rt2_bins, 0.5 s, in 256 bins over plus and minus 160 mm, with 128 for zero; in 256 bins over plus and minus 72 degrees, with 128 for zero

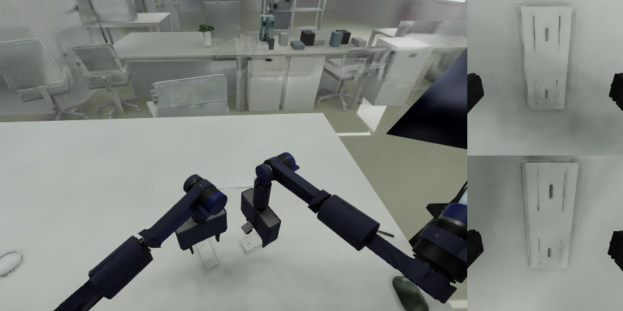R 659 -70 55, -1 1 -100, 86 50 0, 81. L 619 101 60, 1 0 -100, 46 -89 0, 81. Base. Camera 253 1 742, 77 1 -64, 1 -100 -1

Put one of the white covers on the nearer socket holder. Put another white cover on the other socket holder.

0 129 128 144 128 128 128 1 128 128 144 128 128 128 1 128 128 128
